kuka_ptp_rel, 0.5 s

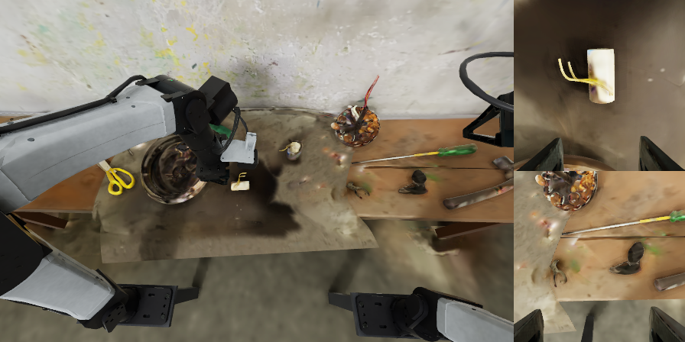R joints -13 77 98 -84 -6 -12, 272 -354 299, 46 0 -89, 1 -100 1, 68. L joints -31 106 84 -63 8 55, 299 103 96, 0 -16 -99, -100 -7 1, 50. Camera 58 1 555, 47 4 -88, 3 -100 -2

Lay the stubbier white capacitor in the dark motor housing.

L: PTP_REL {A1 -1.22, A2 2.12, A3 -4.13, A4 6.48, A5 -0.13, A6 -1.25}
L: GRIP(49.1)
